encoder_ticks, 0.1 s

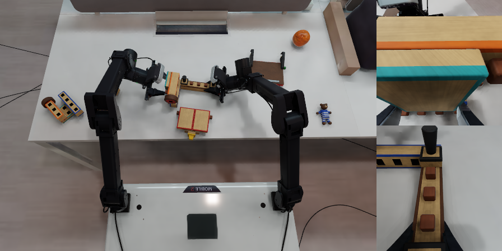R joints 14 135 96 -16 -52 -50, 488 -41 21, 14 85 -50, 99 -16 0, 31. L joints -3 137 117 -73 60 104, 453 132 90, -8 -86 -50, -98 16 -13, 63. Camera -42 57 907, 36 -1 -93, -1 -100 1
2211,3590,3144,1871,1453,1478,31,2011,3603,3384,1222,2734,3227,63

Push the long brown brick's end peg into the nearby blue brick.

2211,3590,3144,1871,1453,1478,0,2035,3687,3469,1162,2723,3247,23
